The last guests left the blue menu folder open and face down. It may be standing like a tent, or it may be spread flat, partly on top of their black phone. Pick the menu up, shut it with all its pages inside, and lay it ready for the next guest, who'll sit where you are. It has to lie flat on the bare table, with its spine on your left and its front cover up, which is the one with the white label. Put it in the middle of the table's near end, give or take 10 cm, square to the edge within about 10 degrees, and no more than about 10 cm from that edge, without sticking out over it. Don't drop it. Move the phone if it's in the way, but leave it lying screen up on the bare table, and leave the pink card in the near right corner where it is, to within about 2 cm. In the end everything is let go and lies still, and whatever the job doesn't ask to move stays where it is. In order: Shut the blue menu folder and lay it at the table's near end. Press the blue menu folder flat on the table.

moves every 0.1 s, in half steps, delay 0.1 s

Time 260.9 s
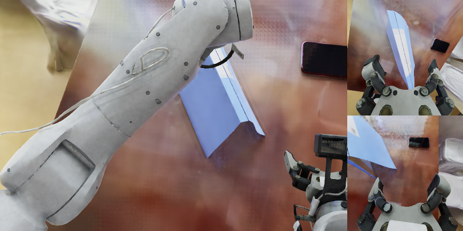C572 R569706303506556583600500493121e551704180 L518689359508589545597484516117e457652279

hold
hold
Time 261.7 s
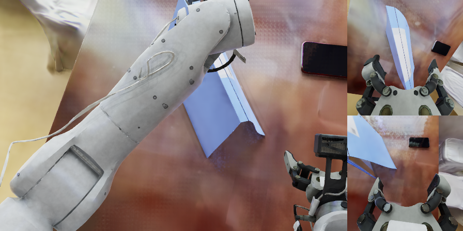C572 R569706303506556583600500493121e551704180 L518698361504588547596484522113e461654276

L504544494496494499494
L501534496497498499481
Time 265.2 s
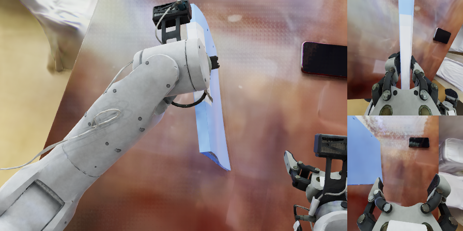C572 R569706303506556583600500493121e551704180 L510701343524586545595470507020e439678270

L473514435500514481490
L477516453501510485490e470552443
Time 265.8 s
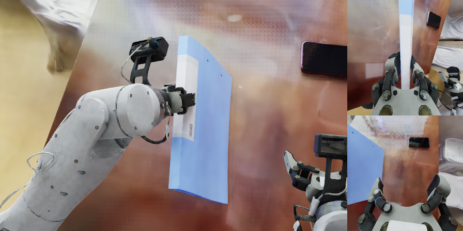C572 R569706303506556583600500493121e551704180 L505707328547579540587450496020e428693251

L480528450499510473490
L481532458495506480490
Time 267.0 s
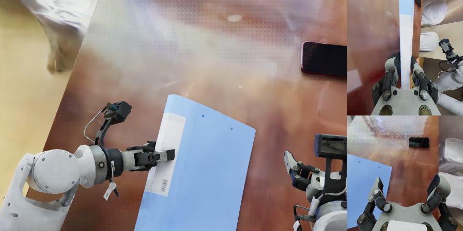C572 R569706303506556583600500493121e551704180 L496727303585547525550414488020e416700214

L489550468492504477490
L484556467492502482490
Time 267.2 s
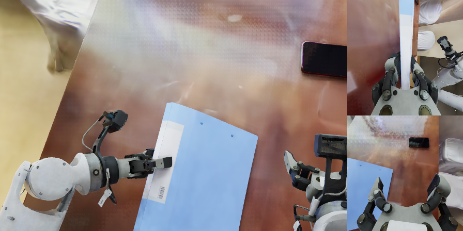C572 R569706303506556583600500493121e551704180 L495731300589539522542410489020e416699212

L490530482494500489490
L493528486495500491490
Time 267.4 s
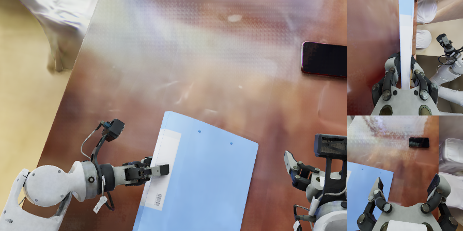C572 R569706303506556583600500493121e551704180 L494735299591535522538408490020e416699210

L495528485497500491490
L495532485495500491490
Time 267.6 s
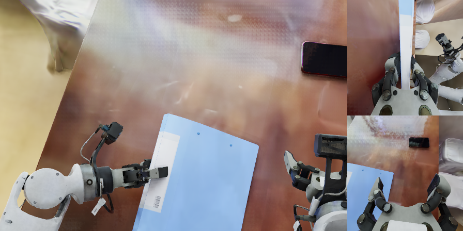C572 R569706303506556583600500493121e551704180 L494737298592531522534406491020e416699210

L495528487496502493490
L494526489496500495490
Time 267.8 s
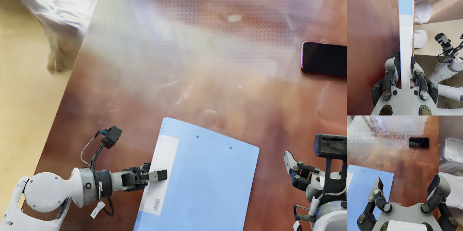C572 R569706303506556583600500493121e551704180 L494739297593528521531405492020e416699210

L496520489497500497490
L496520489497502497490
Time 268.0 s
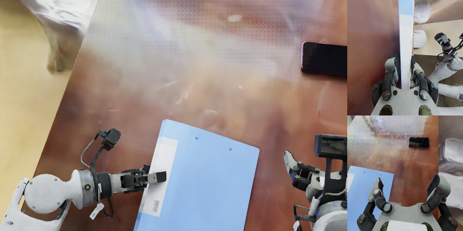C572 R569706303506556583600500493121e551704180 L494740296594527521529405493020e416699210

L496520489499502496490
L494520489499502496490
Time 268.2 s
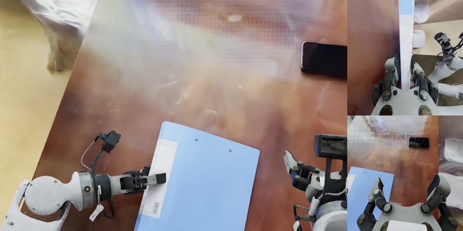C572 R569706303506556583600500493121e551704180 L493741295595525521527404493021e416699210

L495516491
L497512492
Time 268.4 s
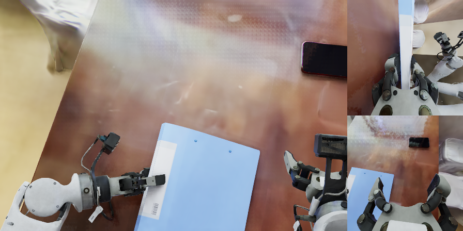C572 R569706303506556583600500493121e551704180 L493743295595523521525404493021e416699210

L498508494
L498508494
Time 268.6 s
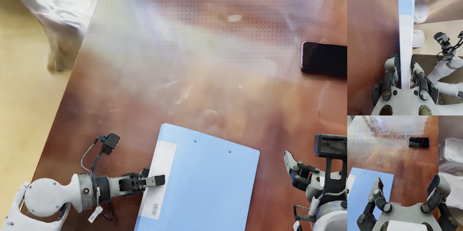C572 R569706303506556583600500493121e551704180 L493743295595523521525404493021e416699211

L498508494
L498506494
L499504496
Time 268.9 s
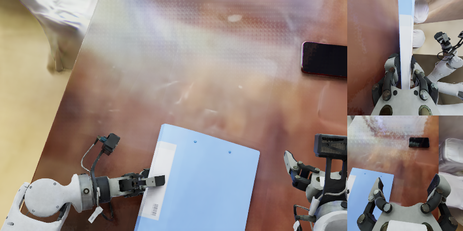C572 R569706303506556583600500493121e551704180 L493743295595524521526404493021e416699211

L499504496
hold
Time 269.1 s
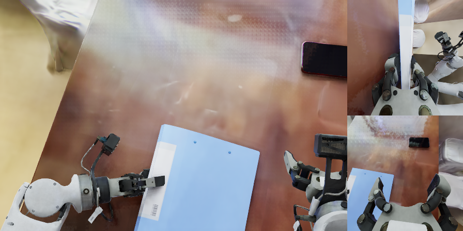C572 R569706303506556583600500493121e551704180 L493744294595524520526404493021e416699210

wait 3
L504498501493498509514
L511496502485496518507
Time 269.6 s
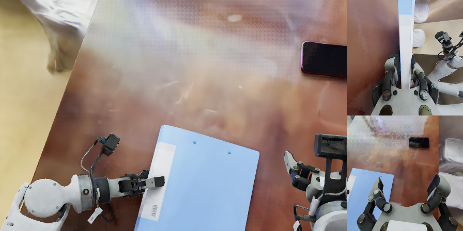C572 R569706303506556583600500493121e551704180 L492745294594529520530405496023e416699210

L517484507486494520531
L520478510488494519526
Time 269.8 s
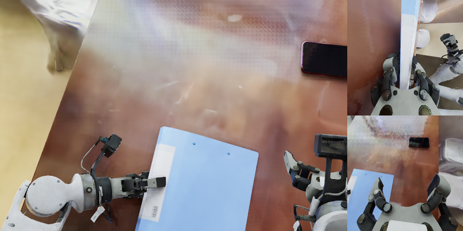C572 R569706303506556583600500493121e551704180 L493745294590538519538408503038e416699209

L522482507488496521537
L523486507489496523523
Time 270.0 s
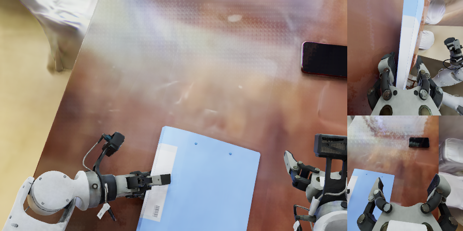C572 R569706303506556583600500493121e551704180 L494745294586548518547412509063e417699209

L526490508493498528525
L529494509494500532514
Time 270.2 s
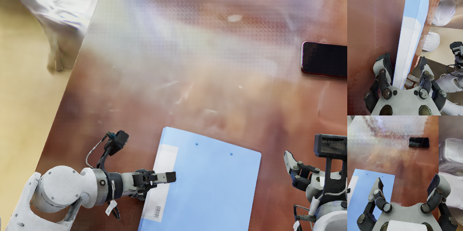C572 R569706303506556583600500493121e551704180 L496746295579558517557419513080e418700211

L530494509494502532520
L529498509495502534514
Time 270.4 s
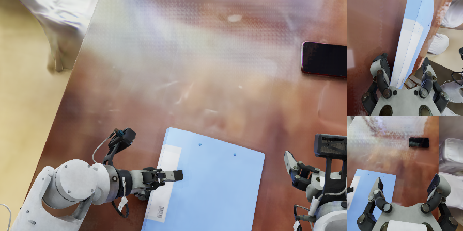C572 R569706303506556583600500493121e551704180 L498746295571569515567427515092e419700215

L517498507496500531518
L508498504496500527512
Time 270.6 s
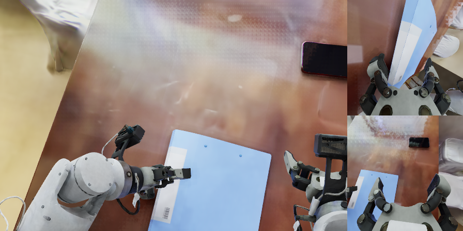C572 R569706303506556583600500493121e551704180 L499747296562578514576437516103e420700219

L487492498498502513507
L468484494499502504500
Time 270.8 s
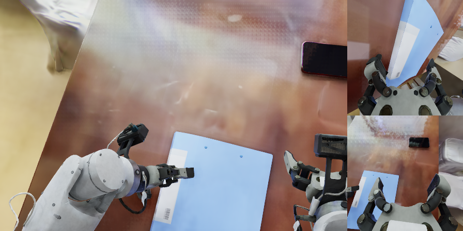C572 R569706303506556583600500493121e551704180 L498747295556582512580442516110e419700222

L455454492
L453422493
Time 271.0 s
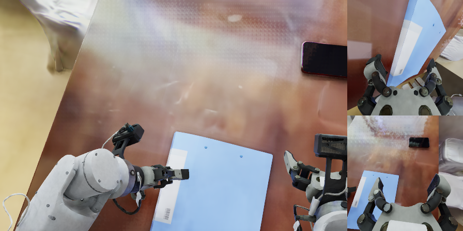C572 R569706303506556583600500493121e551704180 L493744294555583511581444517110e415700222

L453400497
L452394495
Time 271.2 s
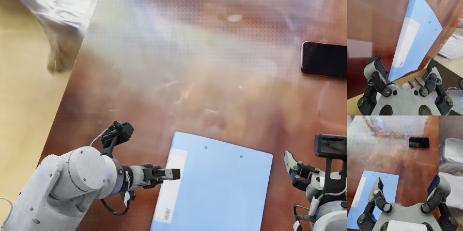C572 R569706303506556583600500493121e551704180 L488734293555583511581444517110e410699222

L473434501
L494476506
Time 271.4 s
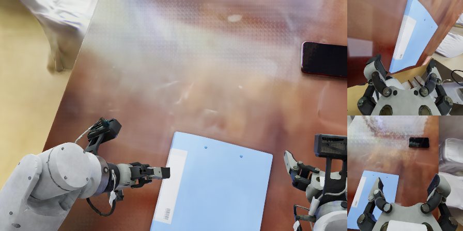C572 R569706303506556583600500493121e551704180 L484727293555582512581443516110e407698223

L503494501
L503494501
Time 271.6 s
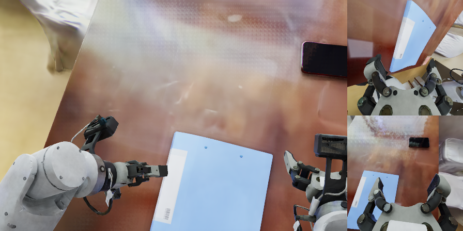C572 R569706303506556583600500493121e551704180 L484726293555582512581443516110e406698224

L503494501
L503496501
L503496501
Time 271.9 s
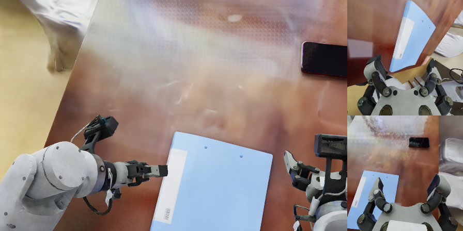C572 R569706303506556583600500493121e551704180 L485726293556582512581443516110e406698224

hold
hold
